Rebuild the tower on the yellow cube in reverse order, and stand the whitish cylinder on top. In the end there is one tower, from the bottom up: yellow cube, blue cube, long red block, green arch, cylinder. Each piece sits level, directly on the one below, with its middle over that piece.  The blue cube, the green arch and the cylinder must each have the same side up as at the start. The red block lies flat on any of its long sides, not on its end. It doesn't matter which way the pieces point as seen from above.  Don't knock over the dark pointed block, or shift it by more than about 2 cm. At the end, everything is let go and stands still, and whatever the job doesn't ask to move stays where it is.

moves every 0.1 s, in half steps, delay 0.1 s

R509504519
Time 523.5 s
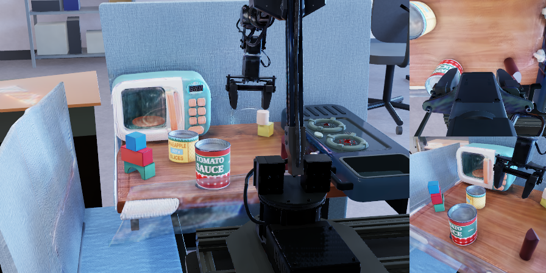C521 R521584501495600496400495497056

R515510538
R523516566507498497490
R532522585514498498490
R531526597522498501494
R529528600526498502500
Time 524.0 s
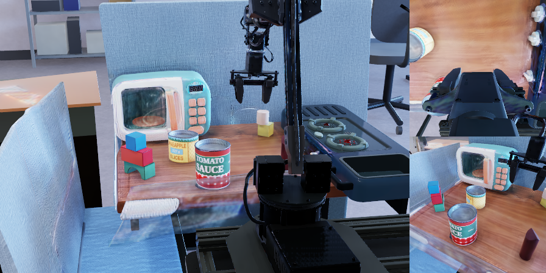C521 R524585515495600505400495495047

R530532601527498500500
R530532601527498500500
R530532596529498501500
R530536591527496500500
R524542569520498500500
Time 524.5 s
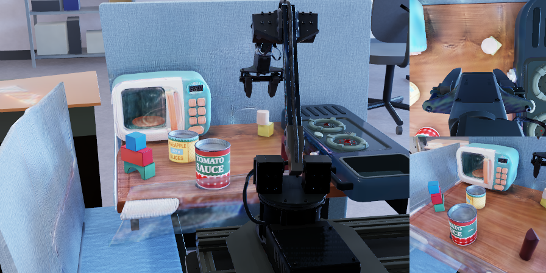C521 R530589540494595531400497491046

R520548551514500501500
R511550525
R504550508499500502500
R502534501
R502518501
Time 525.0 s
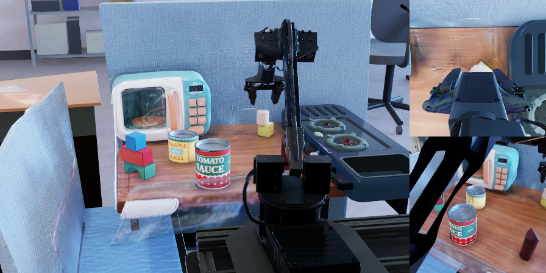C521 R533596549494592539400497491046

R502514501
R502510501
R502510501
R502510501
R502508501
R500506500
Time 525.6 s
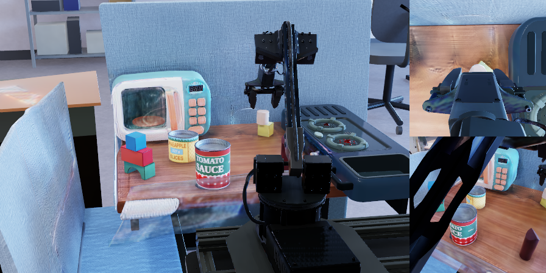C521 R534598549493592539400497491046

hold
hold
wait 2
R492518501500498500500
R483538500500494500500
R486542499
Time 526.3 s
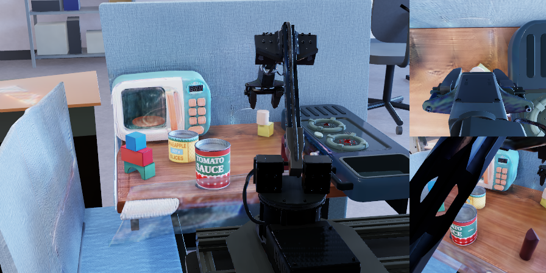C521 R534599551493591541401497490046

R489540495
R494530495498500499492
R495520496498500499492
R495510496498500499476
R492506497498498499479
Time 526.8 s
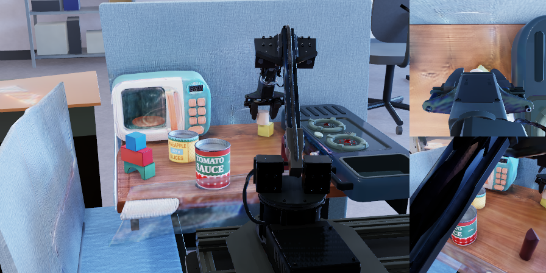C521 R534606551493591541401497490035

R494504498497498500489
R495506496497500500491
R494506495498500499491
R494504498498498499492
R494470498500500500490
R495436496501502498490
R482440480501494498490
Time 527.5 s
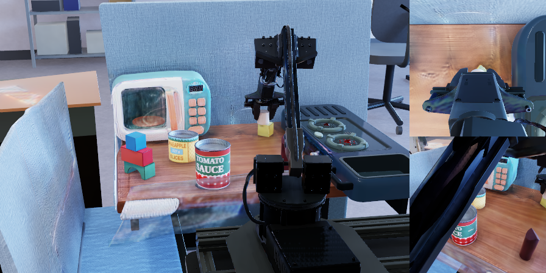C521 R534605550493591540401497490028

R470448466504490501490
R460484446504476501490
R454518434503464500490
R461530442502472501490
R468534455503478500490
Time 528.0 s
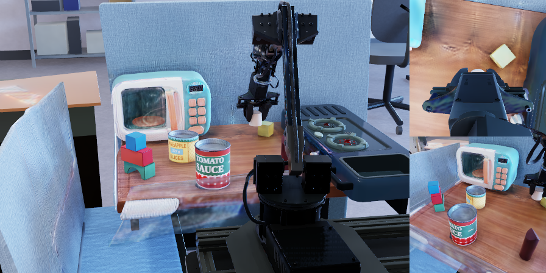C521 R527604538487592538404497473028

R482536474501486498490
R489536487
R494520498
R496510495
R496500499
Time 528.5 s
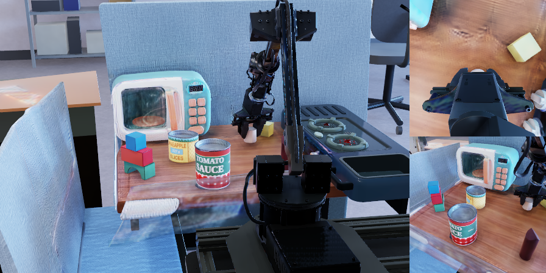C521 R524611533484591538406498465028

R496498502
R496498499
R496498499
R496498502
hold
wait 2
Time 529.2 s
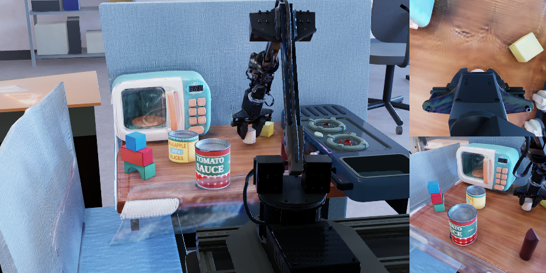C521 R524611533484591538406498465028

hold
R500504500
R501512498
R498512499
R500514497
R500510497497500500508
R500506497
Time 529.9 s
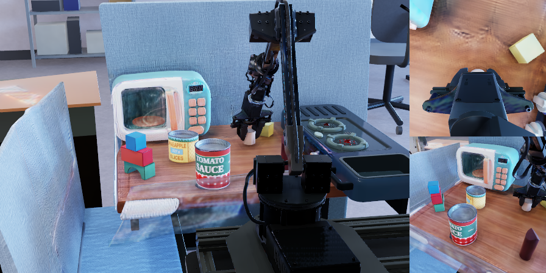C521 R524612533484591539406498465028

R500504497
R501504498
hold
R501502498497500500517
R500500497499500502517
R500500500500500500510
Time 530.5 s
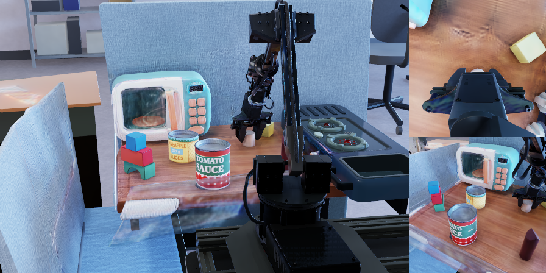C521 R524613533484591538406498465039

hold
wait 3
R502474501
R503444507503500500500
R511434491501498498500
R520424480501496498500
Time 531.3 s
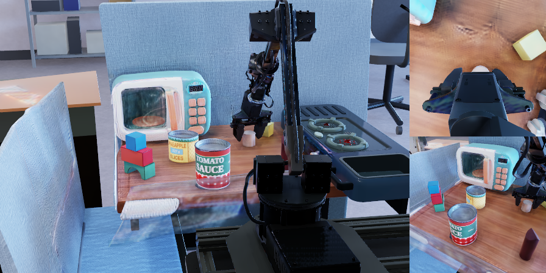C521 R523610532483592536407497463044

R492428470501490498500
R462436460501486498500
R434444445500484500500
R411442435500482500500
R398446433501478498500
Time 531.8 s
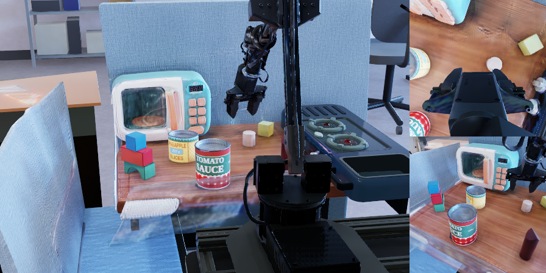C521 R519596525480591536410497458044

R395452434501476498500
R394462431500478500500
R394468428502478501500
R391478429503476500500
R391486433504476501500
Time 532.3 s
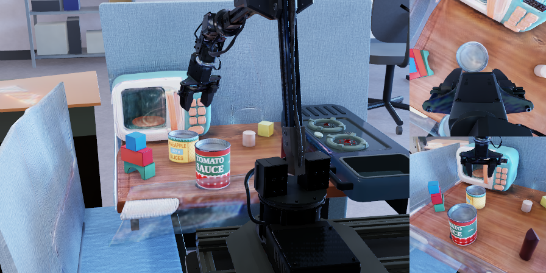C521 R491586507474591531419497441044

R393500432502476501500
R397516430500478500500
R416520442501482498500
R434522455501484498500
R461530472500490500500
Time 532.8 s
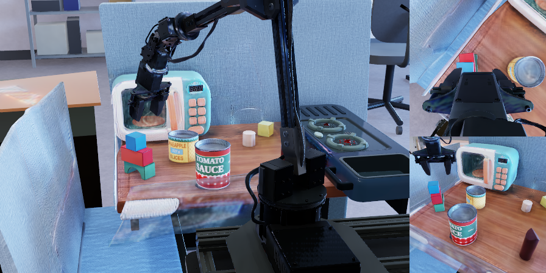C521 R470586492469591527429497429044

R482532484
R495520494
R500508497
hold
hold
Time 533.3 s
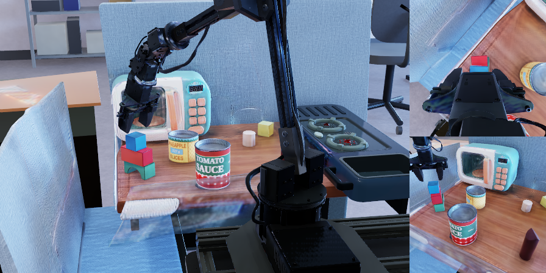C521 R465591489468591526433497426044

hold
hold
hold
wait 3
R500518503501498498500
R500534503502496497500
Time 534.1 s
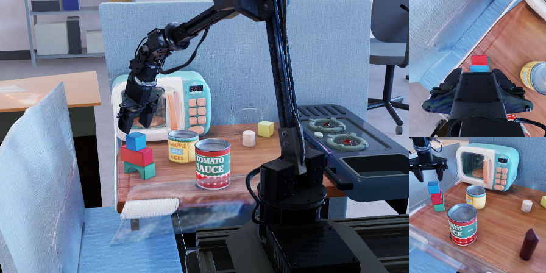C521 R465592489468591526432497427044

R500538500498496499500
R498536496
R498524496497500500495
R500516497497502500495
R498508499499500502476
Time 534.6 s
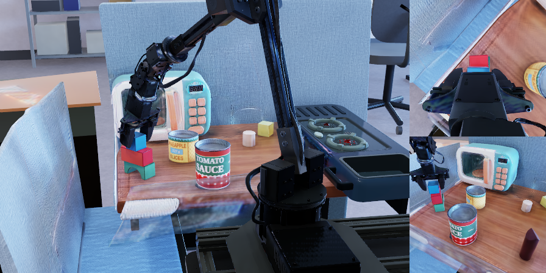C521 R465599489469591526433498426042

R498502499499500502478
R498500499499500502489
R498500499499500502490
R500502497497500500490
R500502497499500502490
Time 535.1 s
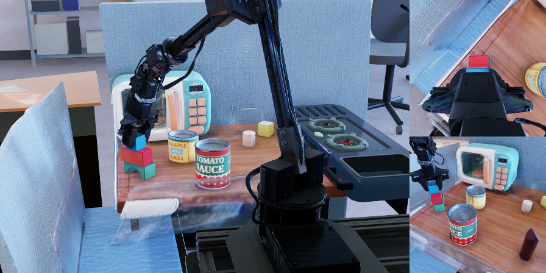C521 R465599489468591526433498426029

R503470510502504501490
R508440523503508500490
R510434530503514500490
R509432539506518502490
R535458550503522500490
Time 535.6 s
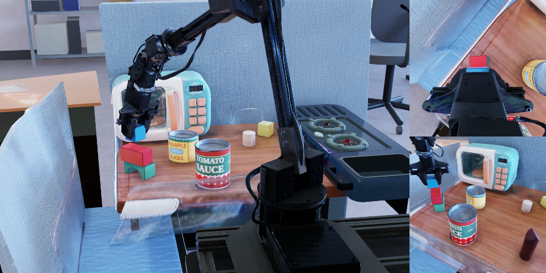C521 R465593490470592526429497429029

R565482564500528500490
R590494580502534501490
R600498590503536502490
R607506588502536501490
R613512582497536500490
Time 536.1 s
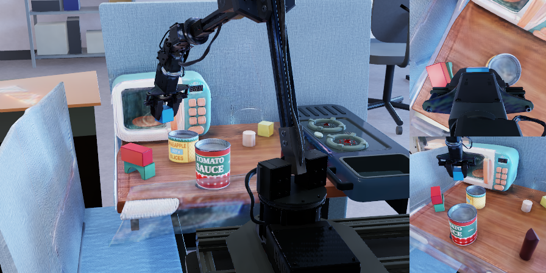C521 R480590506477591533415498447029

R614512581497536500490
R613512582499540502490
R616514579498538499490
R617516577500534497490
R617518577498536499490
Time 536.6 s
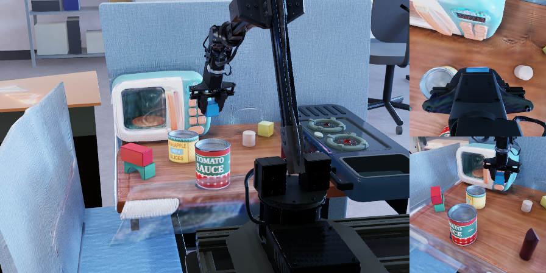C521 R504593526486591539404497472029

R618518576498538499490
R616522572498536499490
R613526569498534499490
R596532555497528498490
R577534541497522498490
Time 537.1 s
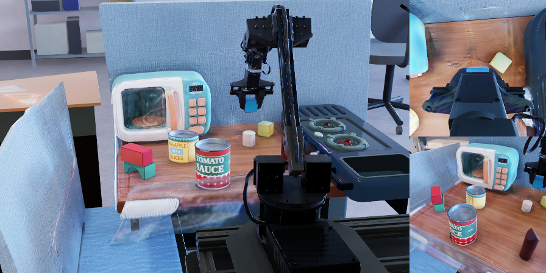C521 R525597545495591541400497496029

R551530525498516499490
R531526518503510500490
R520512510
R516500505
R515492503
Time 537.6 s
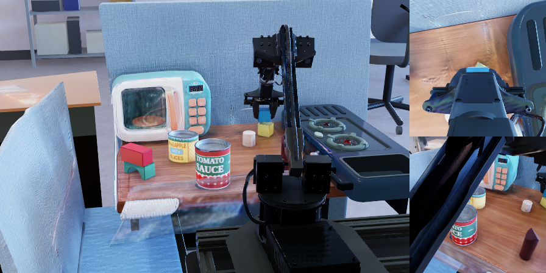C521 R534605551500592539400497506029

R514490505
R514490505
R514492505
R510494503
R506494502
R502496501
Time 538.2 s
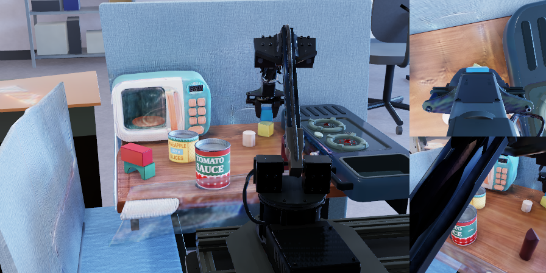C521 R536604551500592540400497508029

hold
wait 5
R491506496498498499490
R480510493498496499490
R483518493
R490520493496498502490
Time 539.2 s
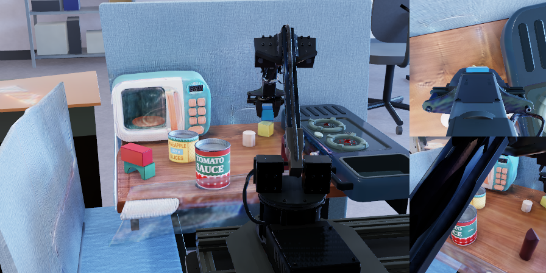C521 R536605552501591542400498508029

R493516493494498501508
R494510495
R492506494
R492508494
R494506495
R494506495497498500517
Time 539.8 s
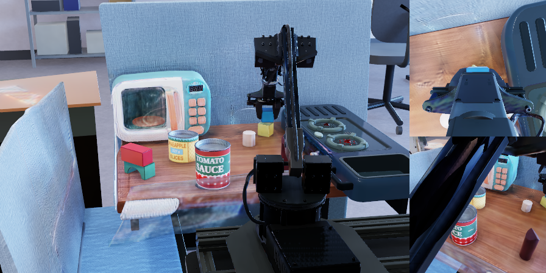C521 R536605552501591542400498508029

R494506495497498500517
R495506496497500500510
R494504498
R497502498
hold
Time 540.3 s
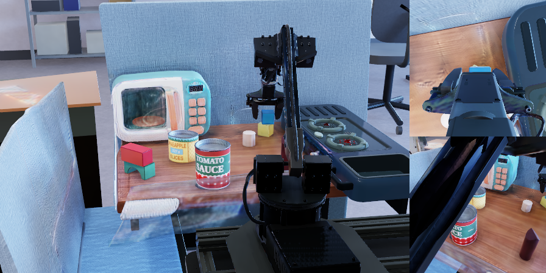C521 R536605551501591542400498508045

hold
R506478502502500501500
R512454504503498502500
R511444491502494501500
R508440479499490502500
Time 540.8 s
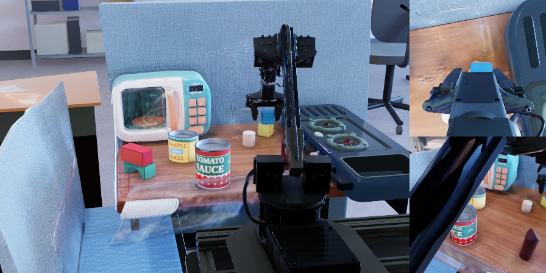C521 R535605550500592539400498506045

R481430469504480501500
R456444455506474502500
R429450441506470502500
R411450433507466500500
R395454426506462502500
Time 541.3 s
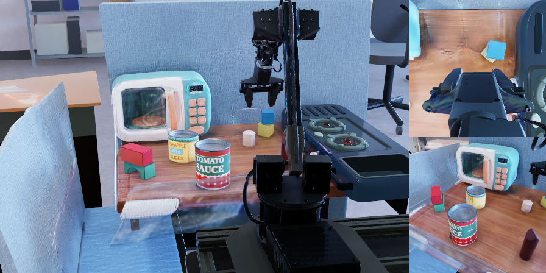C521 R530594540494592538401498490045

R394460425506462502500
R396470425504464501500
R395474424506464502500
R393482422506462502500
R393488420503462502500
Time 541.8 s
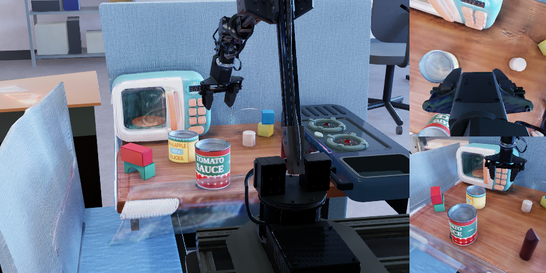C521 R503589517481592535410498457045

R394496421503462502500
R393504420505462504500
R397516420502464501500
R402526421500464500500
R418528433502472501500
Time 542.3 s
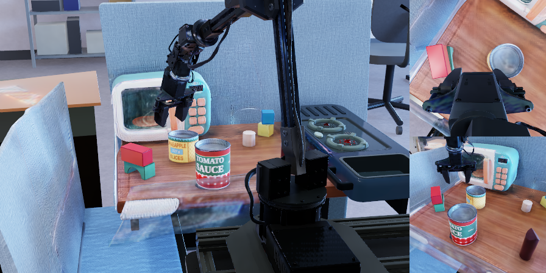C521 R479592497472592528427498432045

R431528445500478503500
R457528467499484502500
R479530482500490500500
R490520493
R495506496
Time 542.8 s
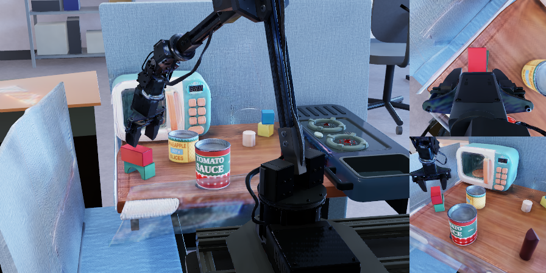C521 R468598487467592524437498422045

hold
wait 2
R503516507
R507532510
R510538507
R508536503
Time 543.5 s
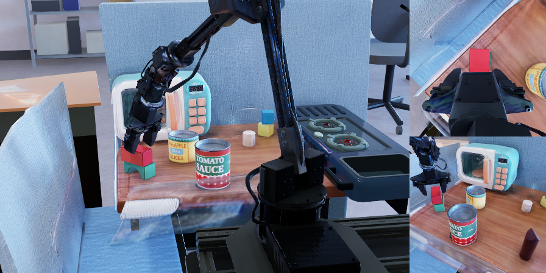C521 R467602487466591524439498421045

R504526501500502500494
R506516502500502500494
R505508504500502500476
R505504504500502500478
R503502502500502500489
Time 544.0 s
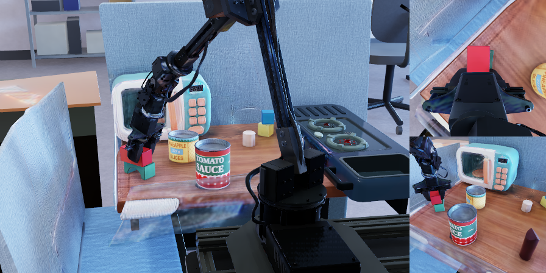C521 R467606487466591524439498421030

R504502505500502500490
R502502504500502500490
R503502502500502500490
R502472511502504501490
R497442518502508501490
R501434526502514501490
R504430535506516502490
R534444549504524501490
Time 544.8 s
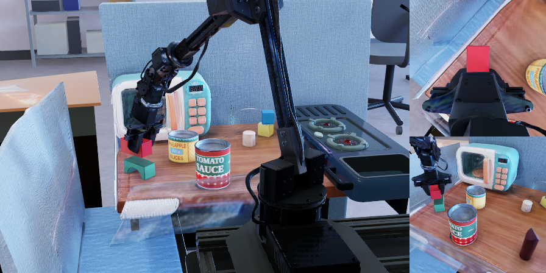C521 R467600489468592524434497425029

R557456561503530500490
R585474574501536498490
R597486580500538500490
R604488581500540500490
R607490580501542498490
